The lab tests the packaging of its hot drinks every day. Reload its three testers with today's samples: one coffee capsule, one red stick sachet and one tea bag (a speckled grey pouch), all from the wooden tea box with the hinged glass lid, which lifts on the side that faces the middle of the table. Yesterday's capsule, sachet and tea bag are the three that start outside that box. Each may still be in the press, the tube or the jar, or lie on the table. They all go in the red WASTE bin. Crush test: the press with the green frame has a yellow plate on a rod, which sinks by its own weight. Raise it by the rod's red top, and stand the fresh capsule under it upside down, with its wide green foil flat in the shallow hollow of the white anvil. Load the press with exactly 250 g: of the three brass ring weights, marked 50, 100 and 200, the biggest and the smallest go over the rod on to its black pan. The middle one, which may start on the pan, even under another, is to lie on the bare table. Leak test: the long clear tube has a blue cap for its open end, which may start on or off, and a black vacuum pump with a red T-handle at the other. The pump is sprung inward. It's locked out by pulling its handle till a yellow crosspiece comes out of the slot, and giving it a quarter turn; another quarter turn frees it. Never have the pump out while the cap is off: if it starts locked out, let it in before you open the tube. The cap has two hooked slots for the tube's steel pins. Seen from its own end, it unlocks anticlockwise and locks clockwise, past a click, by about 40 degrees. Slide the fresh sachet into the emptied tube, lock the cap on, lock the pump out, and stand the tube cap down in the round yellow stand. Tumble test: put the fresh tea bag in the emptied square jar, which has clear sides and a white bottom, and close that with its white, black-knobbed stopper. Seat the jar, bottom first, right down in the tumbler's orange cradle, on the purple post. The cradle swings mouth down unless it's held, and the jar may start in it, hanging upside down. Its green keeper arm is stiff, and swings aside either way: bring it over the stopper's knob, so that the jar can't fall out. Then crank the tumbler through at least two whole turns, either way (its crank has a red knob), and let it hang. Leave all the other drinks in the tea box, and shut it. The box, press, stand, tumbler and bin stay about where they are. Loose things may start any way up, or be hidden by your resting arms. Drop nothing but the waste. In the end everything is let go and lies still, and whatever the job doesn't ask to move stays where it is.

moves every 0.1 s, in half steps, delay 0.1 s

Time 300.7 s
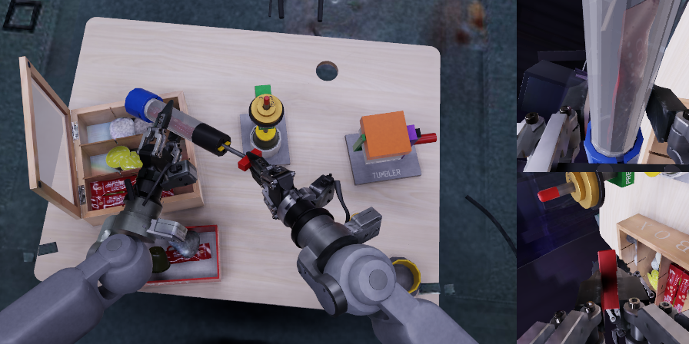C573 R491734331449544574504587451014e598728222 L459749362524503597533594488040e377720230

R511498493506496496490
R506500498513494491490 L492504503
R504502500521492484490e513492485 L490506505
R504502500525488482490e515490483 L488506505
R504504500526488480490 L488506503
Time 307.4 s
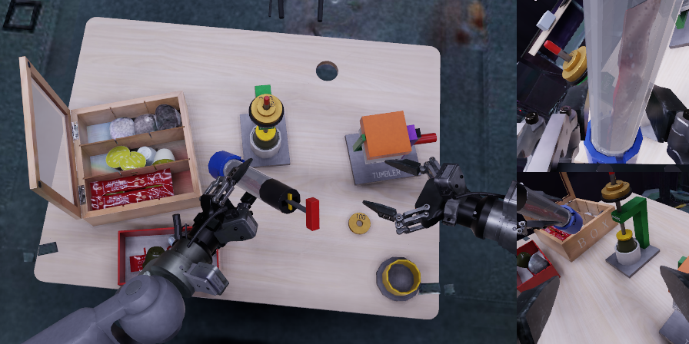C573 R547740322417539540549517585088e631677209 L497741329550529582547570447040e382726221

R562510495499490484500 L550500470487508491490
R578510502500490480500 L567500458483512487490
R550504504501494488500 L538496477491506493490e529522488
R550504502501494490500 L540500479491506493490e537526483
R562510495499490484500 L554508474487508489490
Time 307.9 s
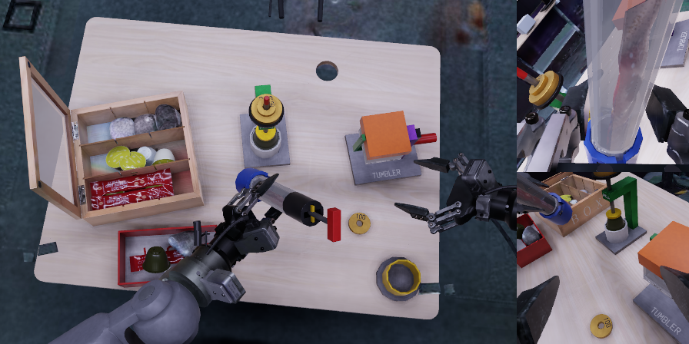C573 R560742321419549533544512589088e632675210 L509741322557533575548561437040e389731220

R574510502501490482500 L564510469485508489490
R546502504501496490500 L540508479490506495490
R546504504501496490500 L542506479489506493490e537522489
R560510495501490484500 L554510474487508491490e549526484
R574508500501490482500 L566512467485510487490
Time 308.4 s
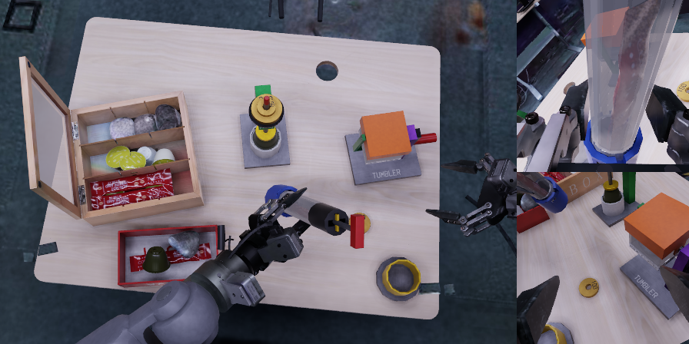C573 R574744320424559526537507592088e632675211 L522743316564536568548550428040e399737219

R544504502499494490500e497514508 L539510481491506493490
R542504503501494490500e497514510 L540510479490506495490
R554510496501490486500 L556510471485508491490e551520488
R566508499501490484500 L570510466483510487490e559522483
R541502505501494492500 L541510481489506493490
